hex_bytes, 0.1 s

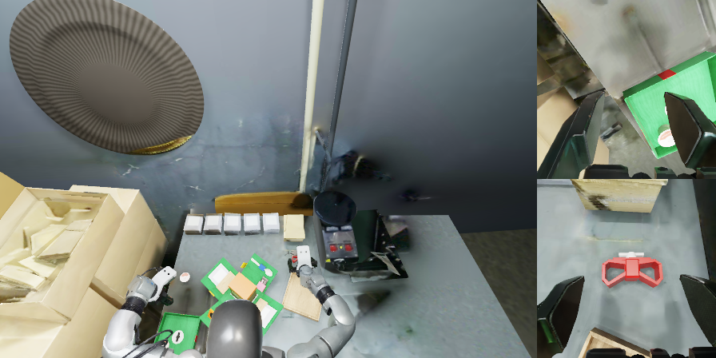R 148 1025 448, -3 70 72, 100 -1 4, 81. L -362 970 276, 18 98 7, 83 -12 -54, 49. Camera 1071, 1 75 66, 100 -1 0

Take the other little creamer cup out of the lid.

80080080080080080000F6FD8C4822820753870635
